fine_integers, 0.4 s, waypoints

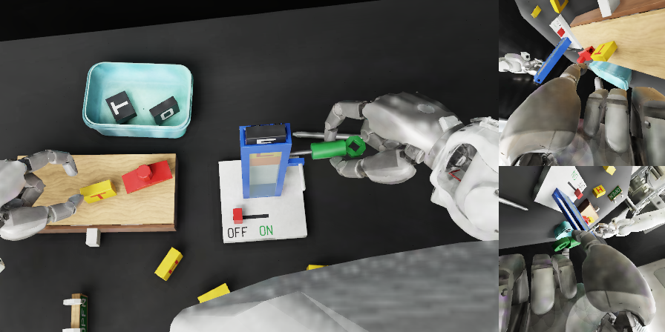R 414 -96 180, 5 61 -79, -100 8 0, 16, tips -42 -84 194, -42 -109 196, -24 -79 96, -4 -83 91, 16 -88 80. L 448 264 111, 11 -71 -70, 99 16 0, 29, tips -45 75 197, -44 112 196, -25 76 99, -5 79 94, 14 82 84. Camera 191 54 871, 31 -5 -95, -17 -99 0
41438,-9560,18022,-17578,19090,5951,1562,-4182,-8405,19393,-4224,-10927,19611,-2394,-7859,9605,-432,-8265,9065,1640,-8811,7966,44762,26352,11062,15911,18664,-6742,2924,-4474,7486,19683,-4356,11194,19642,-2483,7624,9934,-474,7860,9401,1415,8223,8448

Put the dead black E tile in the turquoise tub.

41435,-9560,18435,-17541,19075,5954,956,-4209,-8346,19423,-4204,-10870,19589,-2395,-7861,9603,-432,-8266,9065,1631,-8823,7955,46946,15850,17815,16271,17897,-7548,3192,-4453,7531,19667,-4340,11143,19626,-2484,7624,9934,-474,7861,9401,1415,8223,8448
